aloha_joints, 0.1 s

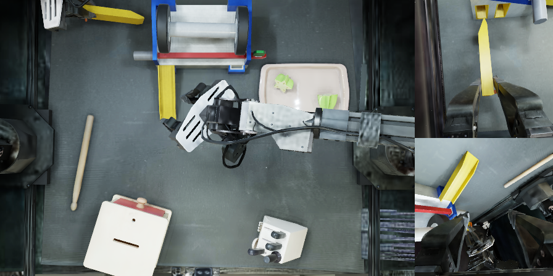R joints -8 11 9 -3 32 -141, 76 60 160, 11 59 -80, -74 58 33, 56. L joints 72 4 30 -37 50 94, 317 263 83, 1 -50 -86, -100 0 -1, 17. Camera -1 1 854, 3 -1 -100, 1 -100 1
[1.256, 0.077, 0.520, -0.640, 0.879, 1.637, 0.28, -0.142, 0.184, 0.162, -0.055, 0.557, -2.453, 0.92]

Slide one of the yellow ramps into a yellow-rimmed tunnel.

[1.236, 0.095, 0.513, -0.645, 0.868, 1.614, 0.04, -0.142, 0.184, 0.162, -0.055, 0.557, -2.453, 0.93]
